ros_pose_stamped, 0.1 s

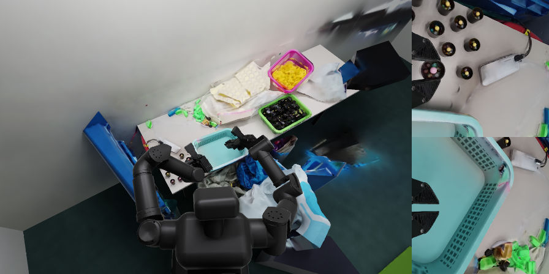R 609 -113 113, 34 58 -74, 87 -50 1, 11. L 478 137 125, 45 40 -79, 66 -75 0, 27. Camera -103 25 1388, 51 0 -86, 1 -100 0
right_pose: {position: {x: 0.6090, y: -0.1129, z: 0.1133}, orientation: {x: -0.807, y: -0.469, z: -0.312, w: 0.177}}
right_gripper: {position: 0.0111}
left_pose: {position: {x: 0.4779, y: 0.1373, z: 0.1253}, orientation: {x: -0.886, y: -0.336, z: -0.300, w: 0.114}}
left_gripper: {position: 0.0271}

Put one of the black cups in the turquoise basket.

right_pose: {position: {x: 0.6091, y: -0.1130, z: 0.1134}, orientation: {x: -0.807, y: -0.469, z: -0.312, w: 0.177}}
right_gripper: {position: 0.0100}
left_pose: {position: {x: 0.5019, y: 0.1140, z: 0.1370}, orientation: {x: -0.898, y: -0.297, z: -0.308, w: 0.102}}
left_gripper: {position: 0.0166}
